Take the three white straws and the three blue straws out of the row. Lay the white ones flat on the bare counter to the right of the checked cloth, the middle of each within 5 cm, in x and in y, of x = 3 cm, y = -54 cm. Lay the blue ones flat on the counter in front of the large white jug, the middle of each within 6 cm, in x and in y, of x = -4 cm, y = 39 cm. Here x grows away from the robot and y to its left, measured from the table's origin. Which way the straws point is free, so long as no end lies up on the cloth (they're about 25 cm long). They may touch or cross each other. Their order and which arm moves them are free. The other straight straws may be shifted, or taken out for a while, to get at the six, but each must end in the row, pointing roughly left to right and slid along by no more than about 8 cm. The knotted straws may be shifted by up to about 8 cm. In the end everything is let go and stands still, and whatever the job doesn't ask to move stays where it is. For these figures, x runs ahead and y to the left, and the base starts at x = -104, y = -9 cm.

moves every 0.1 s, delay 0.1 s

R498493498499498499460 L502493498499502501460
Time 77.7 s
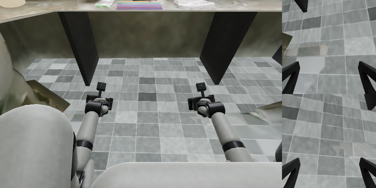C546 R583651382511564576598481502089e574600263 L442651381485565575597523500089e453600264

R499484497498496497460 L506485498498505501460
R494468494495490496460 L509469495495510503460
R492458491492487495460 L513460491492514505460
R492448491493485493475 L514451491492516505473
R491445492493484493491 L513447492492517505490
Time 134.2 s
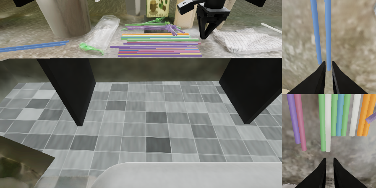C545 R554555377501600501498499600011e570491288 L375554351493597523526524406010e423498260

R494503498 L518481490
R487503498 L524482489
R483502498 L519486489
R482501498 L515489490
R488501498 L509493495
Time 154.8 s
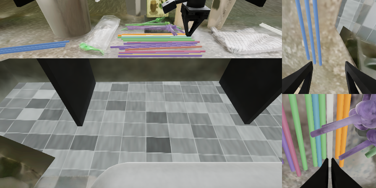C545 R542556384501600499498501600004e559495295 L385545342493597523525525406049e423495246

R499498500
R500496500
R502493500
R503491500
R505491498
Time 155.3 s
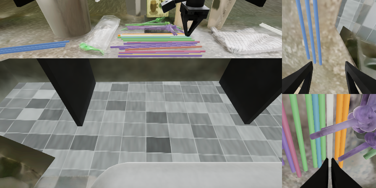C545 R542555384500600499498501600004e559495295 L385545342493597524525525406049e423495246

R506490496
R508492490
R511494486
R509497488
R509497492
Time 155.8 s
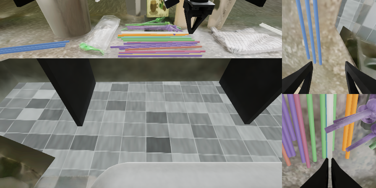C545 R543552380500600499497501600004e561492292 L385545342493597524525525406049e423495246

R508496493
R509497493
R508497494
R508498494e500494492
R507498494e500494492
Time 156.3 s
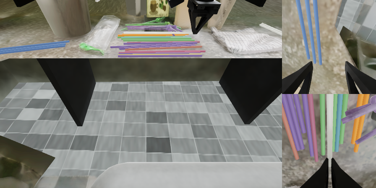C545 R546550377500600498498502600004e564490289 L385545342493597524525525406049e423495246

R506496496
R502496498
R501499499
hold
hold
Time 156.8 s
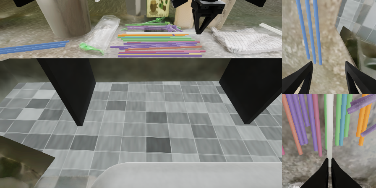C545 R548550376501600499499501600004e564488287 L385545342493597524525525406049e423495246

hold
R505498496
R509496494
R519491489501502499500
R527490485501504499500
R531488482501505500500
R533487482500505500500
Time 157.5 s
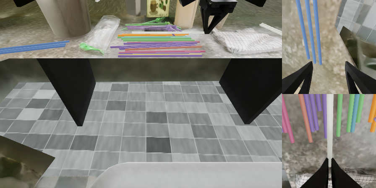C545 R555547370501600499500501600004e568486282 L385545342493597524525525406049e423495246

R531488483500505500500
R531491482500508500500
R532494480500510500500
R534494480500511500500
R522495488500507500500
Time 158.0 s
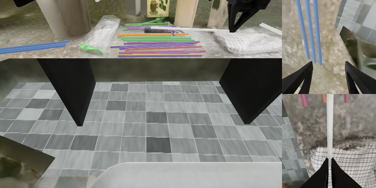C545 R570543362501600500512500599004e575483272 L385545342493597524525525406049e423495246

R522497489501509500500
R528500485502513499500
R526500487502512499500
R530498488503514499500
R531499487503515499500
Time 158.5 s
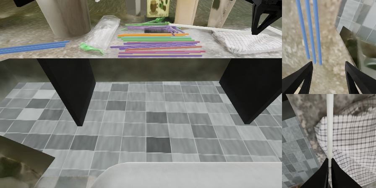C545 R582542356502600503530497595004e579482265 L385545342493597524525525406049e423495246

R524501489502511500500
R527500491503513499500
R531501490503516498500
R522501492501511499500
R524502494501512499500
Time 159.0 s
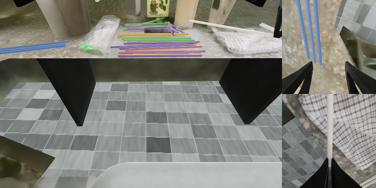C545 R596542351505600507551492585004e582482260 L385545342493597524525525406049e423495246

R531502495502517498500e511506499
R537504495503519498500e512507501
R539506496503519498500
R537507497502520498500
R537506499502520497500
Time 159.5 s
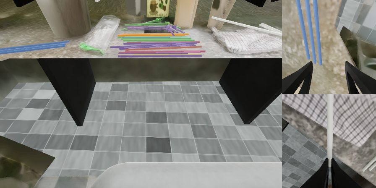C545 R610543349510599509573486567004e585484261 L385545342493597524525525406049e423495246

R535507501501519497500
R533507502501518497500
R530506504501518497500
R530506504501518498500
R518505502500511499500
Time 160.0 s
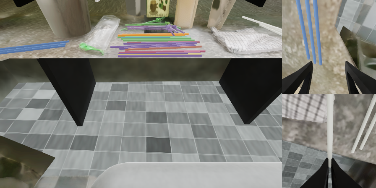C545 R628546349518598507590480539004e586488268 L385545342493597524525525406049e423495246

R514508501500509499500
R515508502501510498500
R517508503501510498500
R513509501500508499500
R506509501500504499500
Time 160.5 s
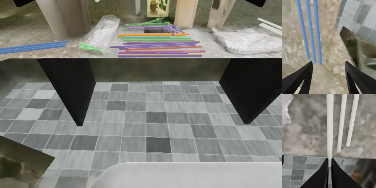C545 R636550350522597505595477522004e586491275 L385545342493597524525525406049e423495246

R501508501
R500508500
R501508500
R500509499
R501508498
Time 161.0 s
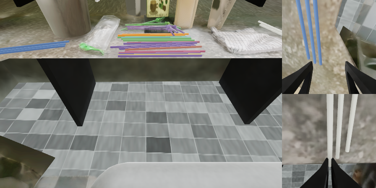C545 R637553351524597505595476521004e587493277 L385545342493597524525525406049e423495246

R501507499
R500504499
R500502499
hold
hold
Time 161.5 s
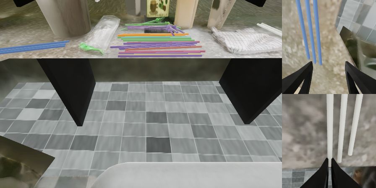C545 R637555351523597505595476521004e587493277 L385545342493597524525525406049e423495246

hold
R501500499500501501509
R501500499500501501509
R500498499499501500505
R499496499
R499490499
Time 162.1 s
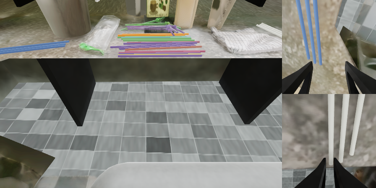C545 R637555351522597504595477520011e587493277 L385545342493597524525525406049e423495246

R498485499
R490481495500500501500
R483481491
R479483489500500502529
R479488490500499502529
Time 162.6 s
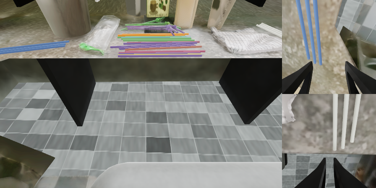C545 R633548348522598504596478519018e586490274 L385545342493597524525525406049e423495246

R485492491500500502516
R483487489499500502522
R477481486499500503521
R483485492500500502511
R495493498
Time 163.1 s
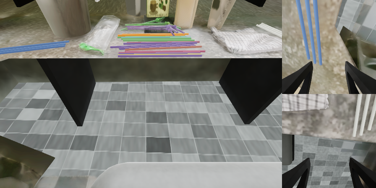C545 R623541343517598504596482520059e584486268 L385545342493597524525525406049e423495246

R500501498
R500502499
hold
hold
hold
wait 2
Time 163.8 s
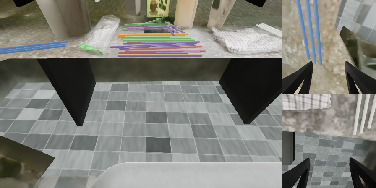C545 R622540343517598504596482520059e583485267 L385545342493597524525525406049e423495246

hold
hold
hold
hold
hold
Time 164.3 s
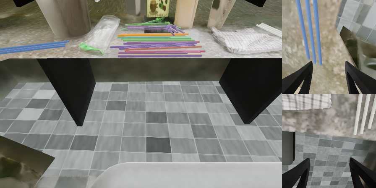C545 R622541343517598504596482520059e583485267 L385545342493597524525525406049e423495246

hold
hold
hold
hold
hold
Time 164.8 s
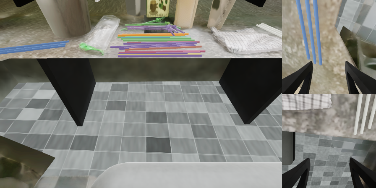C545 R622541343517598504596482520059e583485267 L385545342493597524525525406049e423495246

done
